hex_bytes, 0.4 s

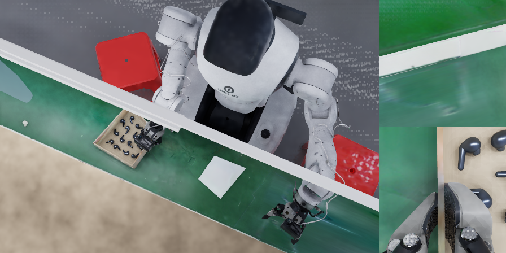R -175 1858 383, -39 70 -60, -82 3 57, 4. L 315 1729 52, -51 58 -63, -79 -1 62, 120. Camera 1905, 0 97 24, 100 0 0

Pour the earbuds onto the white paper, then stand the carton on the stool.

8547F87A88007FE7F9FE5800800800800800800000
